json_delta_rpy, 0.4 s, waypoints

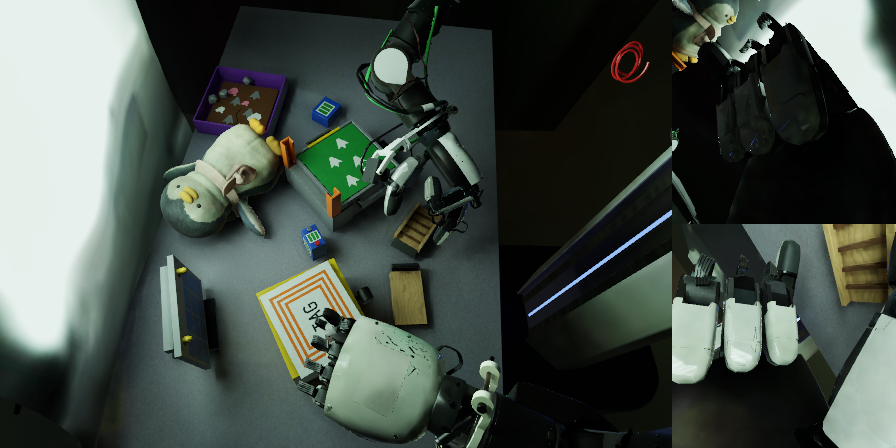R 337 58 57, 15 22 -96, 84 -54 1, 69, tips 38 119 71, 43 25 78, 24 75 5, 38 73 -10, 51 70 -25. L 437 282 188, 8 -74 -67, 93 -19 31, 36, tips 34 -100 76, 37 -38 78, 22 -73 12, 37 -72 -1, 51 -71 -14. Camera 461 380 678, 1 -46 -89, -100 -2 0

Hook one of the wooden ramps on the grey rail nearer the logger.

{"right": {"position": {"x": 3.1, "y": 10.3, "z": -37.1}, "rotation": {"roll": -0.2, "pitch": 0.3, "yaw": 0.1}, "grip": 0.75, "index": {"index_x": 0.0, "index_y": 0.1, "index_z": 0.0}}, "left": {"position": {"x": 0.0, "y": 0.1, "z": 0.0}, "grip": 0.41, "thumb": {"thumb_x": 0.1, "thumb_y": 0.8, "thumb_z": -0.2}, "index": {"index_x": 0.0, "index_y": -0.4, "index_z": -0.1}}}
